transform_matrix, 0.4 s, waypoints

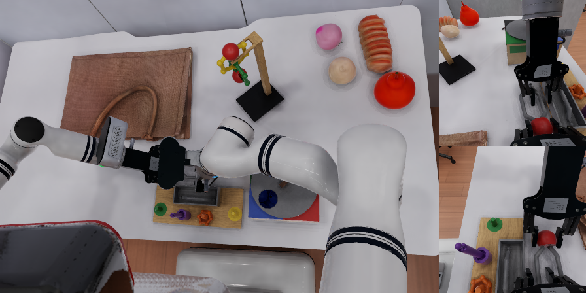R 271 36 37, -1 43 -90, 100 3 0, 25. L 287 96 47, -5 -67 -74, -100 7 0, 33. Camera 134 -204 831, 25 23 -94, 5 -97 -22
right matrix: -0.026 1.000 -0.013 0.271 0.904 0.029 0.427 0.036 0.427 0.000 -0.904 0.037; gripper: 0.025
left matrix: -0.055 -0.997 -0.051 0.287 -0.740 0.075 -0.669 0.096 0.671 0.001 -0.742 0.047; gripper: 0.033

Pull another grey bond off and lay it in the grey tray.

right matrix: -0.024 1.000 -0.010 0.270 0.904 0.026 0.427 0.037 0.427 0.001 -0.904 0.035; gripper: 0.000
left matrix: -0.053 -0.997 -0.050 0.287 -0.740 0.073 -0.669 0.096 0.671 0.002 -0.742 0.047; gripper: 0.000
